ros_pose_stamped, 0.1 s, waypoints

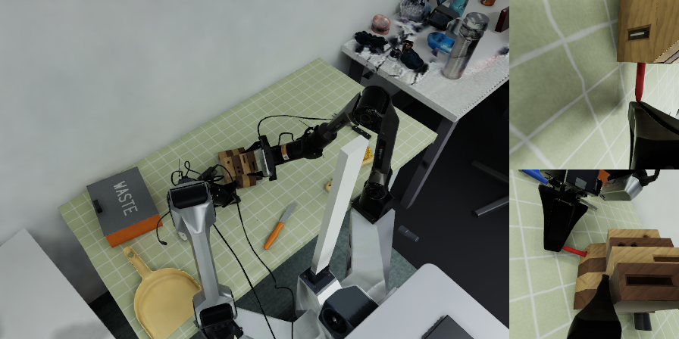R 332 -76 92, 63 57 -53, 76 -31 57, 64. L 287 14 22, -13 -67 -74, -29 -69 67, 0. Camera -321 443 1147, 47 -39 -79, -64 -77 0
right_pose: {position: {x: 0.3324, y: -0.0757, z: 0.0918}, orientation: {x: 0.647, y: 0.586, z: 0.487, w: 0.003}}
right_gripper: {position: 0.0639}
left_pose: {position: {x: 0.2874, y: 0.0139, z: 0.0219}, orientation: {x: 0.918, y: -0.159, z: -0.005, w: 0.363}}
left_gripper: {position: 0.0000}

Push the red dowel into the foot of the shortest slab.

right_pose: {position: {x: 0.3326, y: -0.0754, z: 0.0919}, orientation: {x: 0.647, y: 0.586, z: 0.489, w: 0.001}}
right_gripper: {position: 0.0525}
left_pose: {position: {x: 0.3024, y: 0.0110, z: 0.0241}, orientation: {x: 0.922, y: -0.155, z: 0.009, w: 0.355}}
